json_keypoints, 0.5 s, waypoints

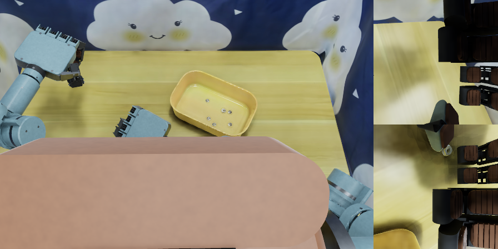R 375 115 14, 30 -12 -95, -79 -59 -18, 19, tips -71 -79 103, -72 -106 108, -50 -118 108, -14 -82 62, 5 -92 53. L 508 272 167, 2 16 -99, 100 9 4, 18, tips -72 83 100, -69 107 104, -47 120 105, -12 82 60, 8 91 52. Camera 8 -14 846, 44 -2 -90, -1 -100 1
{"right": {"points": [338.3, 128.4, 127.3, 390.4, 126.1, 17.4, 359.3, 102.9, 10.3], "thumb": [-71.1, -78.6, 102.6], "index": [-71.8, -106.0, 108.5], "middle": [-49.8, -118.0, 107.5], "ring": [-14.1, -81.6, 62.0], "little": [5.4, -92.3, 53.4]}, "left": {"points": [504.9, 253.1, 285.8, 526.5, 274.1, 168.1, 488.8, 270.8, 166.7], "thumb": [-71.6, 82.6, 99.8], "index": [-69.1, 107.1, 104.1], "middle": [-47.3, 120.0, 104.9], "ring": [-12.1, 82.1, 60.3], "little": [8.3, 91.4, 52.4]}}

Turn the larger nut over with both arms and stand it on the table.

{"right": {"points": [346.4, 122.7, 121.5, 399.8, 121.9, 12.0, 366.6, 97.0, 4.1], "thumb": [-71.0, -78.8, 102.3], "middle": [-49.8, -117.9, 107.5], "ring": [-14.1, -81.4, 61.6], "little": [5.4, -92.1, 52.8]}, "left": {"points": [504.9, 252.8, 285.8, 527.2, 274.1, 168.2, 488.1, 270.6, 166.7], "thumb": [-71.2, 82.7, 99.6], "index": [-69.1, 107.2, 104.1], "middle": [-47.1, 119.4, 104.6], "ring": [-12.1, 82.5, 61.1], "little": [8.3, 91.6, 53.0]}}
